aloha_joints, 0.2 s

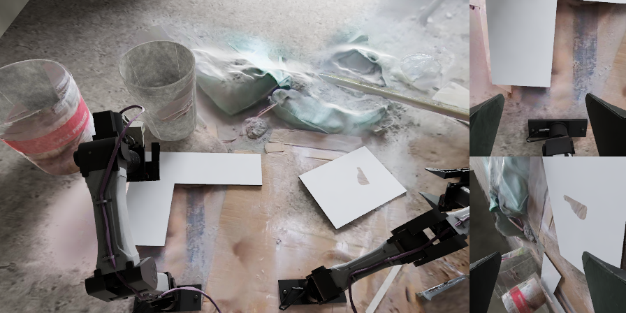R joints -72 132 128 -67 -53 24, 282 -629 190, 83 6 -56, -56 -4 -83, 86. L joints 11 86 109 -86 6 9, 281 274 294, 47 -1 -88, 1 -100 2, 86. Camera -98 35 950, 55 -4 -83, -5 -100 1
[0.193, 1.503, 1.898, -1.493, 0.103, 0.159, 0.99, -1.252, 2.297, 2.235, -1.170, -0.933, 0.414, 0.99]

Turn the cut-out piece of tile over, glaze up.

done
